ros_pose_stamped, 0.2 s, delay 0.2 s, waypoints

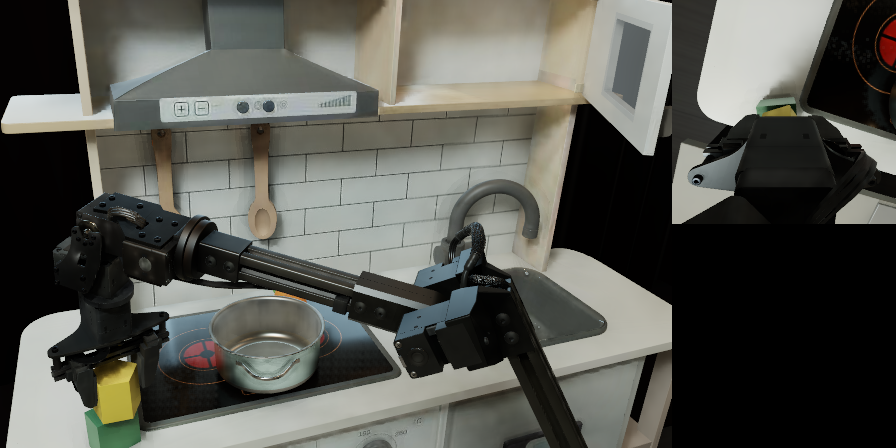R 287 321 71, 14 3 -99, 25 -97 0, 38. Camera -198 339 417, 83 -39 -39, -41 -91 3
pose: {position: {x: 0.2869, y: 0.3208, z: 0.0710}, orientation: {x: -0.989, y: -0.127, z: -0.072, w: 0.008}}
gripper: {position: 0.0380}

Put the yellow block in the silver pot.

pose: {position: {x: 0.3111, y: 0.2770, z: 0.1110}, orientation: {x: -0.990, y: -0.123, z: -0.072, w: 0.008}}
gripper: {position: 0.0000}
